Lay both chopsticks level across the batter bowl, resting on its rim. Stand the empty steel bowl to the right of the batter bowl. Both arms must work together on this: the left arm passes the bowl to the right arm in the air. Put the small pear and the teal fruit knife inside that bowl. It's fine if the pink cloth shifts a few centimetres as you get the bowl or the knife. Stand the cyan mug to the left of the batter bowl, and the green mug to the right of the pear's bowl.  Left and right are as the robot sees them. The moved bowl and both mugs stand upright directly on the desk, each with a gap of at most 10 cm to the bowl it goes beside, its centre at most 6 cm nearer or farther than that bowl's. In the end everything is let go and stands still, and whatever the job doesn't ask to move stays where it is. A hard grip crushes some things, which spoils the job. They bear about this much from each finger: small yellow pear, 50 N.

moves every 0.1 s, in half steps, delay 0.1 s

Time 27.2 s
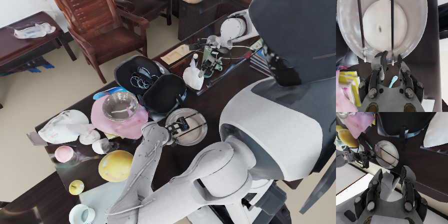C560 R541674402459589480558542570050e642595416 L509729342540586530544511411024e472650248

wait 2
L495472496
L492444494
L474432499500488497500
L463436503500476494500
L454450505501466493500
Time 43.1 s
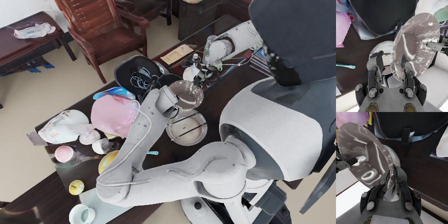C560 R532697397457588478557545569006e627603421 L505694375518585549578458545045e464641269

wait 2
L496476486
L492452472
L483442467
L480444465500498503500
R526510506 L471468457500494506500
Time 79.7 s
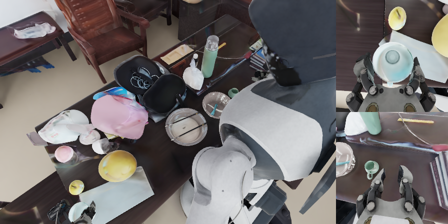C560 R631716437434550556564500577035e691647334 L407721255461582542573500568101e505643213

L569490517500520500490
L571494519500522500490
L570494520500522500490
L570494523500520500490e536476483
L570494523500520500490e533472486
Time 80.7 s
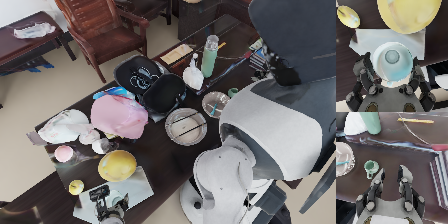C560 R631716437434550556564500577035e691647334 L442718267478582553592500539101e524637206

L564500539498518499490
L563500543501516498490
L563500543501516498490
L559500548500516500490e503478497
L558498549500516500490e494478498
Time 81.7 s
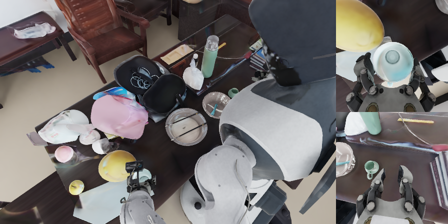C560 R631716437434550556564500577035e691647334 L471718292493582557599500512101e523630205

L544500566500514500490e449494507
L544502566501514498490
L539504568501514498490
L531502571501512498490
L531500574501512498490
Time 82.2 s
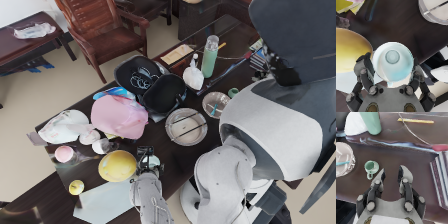C560 R631716437434550556564500577035e691647334 L479719306498582557600500503101e512631207

L531500574500512500490
L530502573500512500490e403490546
L529506567503512500490e397480556
L526512556500512500490
L517514538498508499490
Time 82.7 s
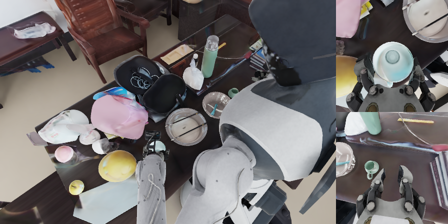C560 R631716437434550556564500577035e691647334 L486720323503582558600500495101e491630217

L509520521
L503528508
L502528501
L503522500
L503520500
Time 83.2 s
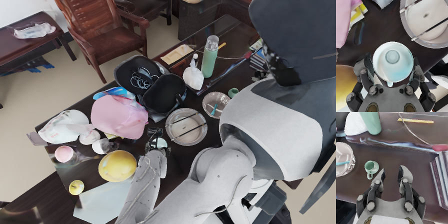C560 R631716437434550556564500577035e691647334 L487725328504581558600500493101e474621233

L504516495
L503514497
L500512500
L500514500
L498514499
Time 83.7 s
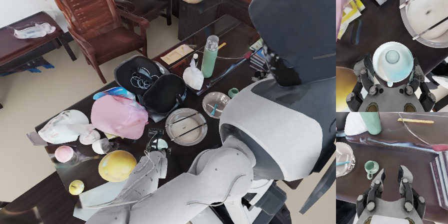C560 R631716437434550556564500577035e691647334 L488729328505582557600500492101e469617241

L501508498
hold
hold
hold
L500500500500502500517
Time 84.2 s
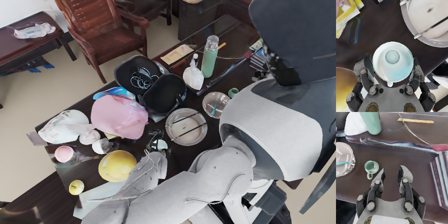C560 R631716437434550556564500577035e691647334 L488730328504582557600500492101e468617243

L500500500500502500517
L499500502500500500514
hold
hold
hold
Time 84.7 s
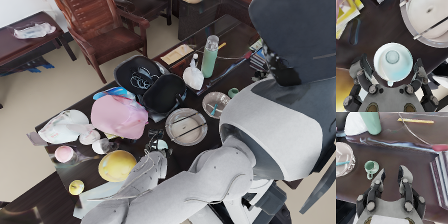C560 R631716437434550556564500577035e691647334 L488730328505582557600500492116e473620238

hold
L499474486
L499448473
L497428485507496501500
L478420479507492504500e626542405
L476438461502492501500
L472450455502492501500
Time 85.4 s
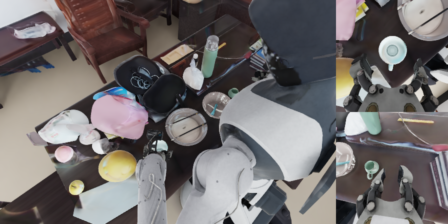C560 R631716437434550556564500577035e691647334 L487716320505582557600500492116e497631214

L459464452502490501500
L451476450500488500500
L445486448499486502500
L446488446499486502500
L449488446500488500500e530480489
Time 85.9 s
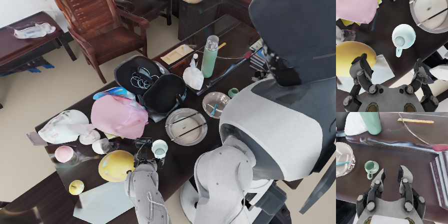C560 R631716437434550556564500577035e691647334 L477710309500582557600500500116e511631207

L446488446500488500500e523476491
L447490445499486502500
L446488446499486502500
L448488447500488500500
L445490448500486500500
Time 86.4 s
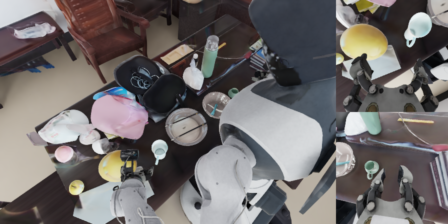C560 R631716437434550556564500577035e691647334 L464707296494582557599500510116e518628205

L443492449500486500500
L444492452500486500500e496482499
L440494454499486502500e489480501
L440498454499486502500
L439500458500486500500
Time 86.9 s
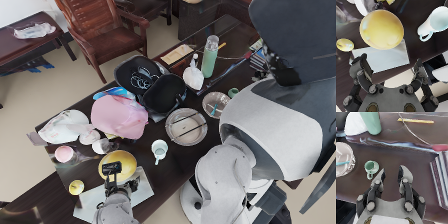C560 R631716437434550556564500577035e691647334 L450705284487582556597500522116e517625205

L437502462500486500500
L434504470500486500500
L433506474500484500500e462490510
L432512478502484501494e457488513
L433518480499484502494
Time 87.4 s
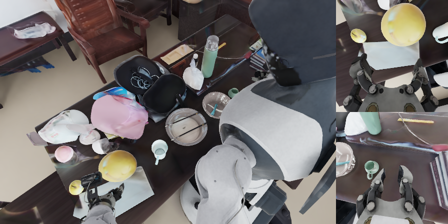C560 R631716437434550556564500577035e691647334 L433706275479582554594500535115e511625207

L434524485498484499493
L433524493500484500500
L432526497500484500495
L435530502500484500500
L434532507500486500495
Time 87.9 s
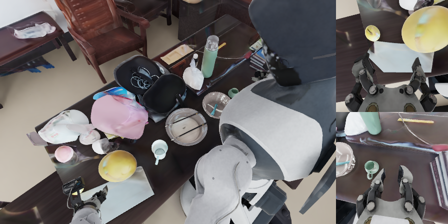C560 R631716437434550556564500577035e691647334 L414713273471582550586500550105e497625213

L437532506500486500500
L439530503498486499494
L451526502498488499500
L459520502499492502500
L479512500
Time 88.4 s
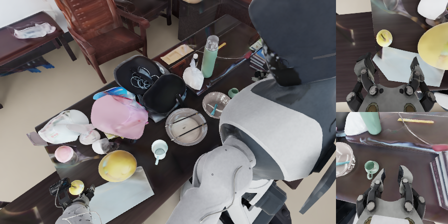C560 R631716437434550556564500577035e691647334 L401720274465582547580500559099e485624221

L482510500498496499500
L480510502500494500500
L479510503
L484510500498496499500
L488508498
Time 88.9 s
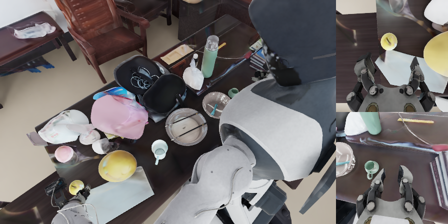C560 R631716437434550556564500577035e691647334 L396722274464582545578500562099e479623226

L490508499
L490508499500496500500
L490508499
L491508498
L497504497
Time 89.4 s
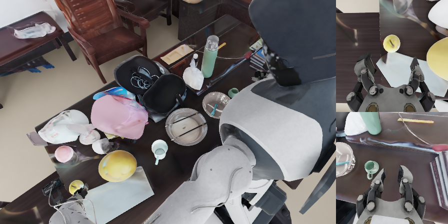C560 R631716437434550556564500577035e691647334 L393723274463581544577500564099e476622230

hold
hold
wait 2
L492524512500500500493
L482546524500500500493
L482560524496502499494
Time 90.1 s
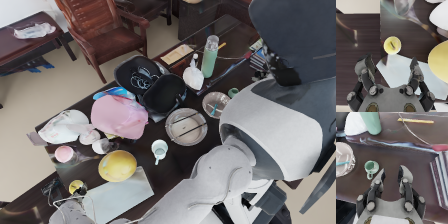C560 R631716437434550556564500577035e691647334 L390727277462580546576499565093e472622236

L484556515
L491542508
L491534508
L489528509
L490524512
